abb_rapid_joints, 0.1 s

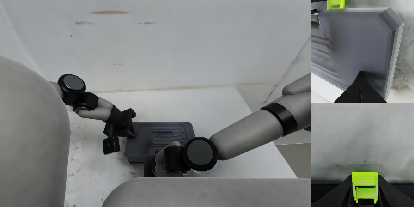R joints -65 26 -108 -127 -58 21 -71, 255 45 26, 23 0 -97, -1 100 0, 35. L joints -49 73 -65 -115 -55 -48 -21, 361 139 86, -1 -50 -86, 0 86 -50, 0. Torso joints 560. Base. Camera 62 60 543, 70 1 -71, 1 -100 -1
T_ROB_R: MoveAbsJ [-64.8,25.6,-108.5,-126.8,-57.6,21.1,-71.5], vmax, fine, tool0;
T_ROB_R: g_MoveTo 35.1;
T_ROB_L: MoveAbsJ [-49.0,72.7,-65.4,-115.3,-55.1,-48.0,-20.5], vmax, fine, tool0;
T_ROB_L: g_MoveTo 0.0;
Set_torso [560.0];
Set_base [0.0,0.0,0.0];

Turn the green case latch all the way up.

T_ROB_R: MoveAbsJ [-66.2,26.6,-108.0,-128.9,-56.8,21.0,-72.2], vmax, fine, tool0;
T_ROB_R: g_MoveTo 30.6;
T_ROB_L: MoveAbsJ [-48.7,72.6,-65.5,-115.2,-56.0,-47.4,-20.7], vmax, fine, tool0;
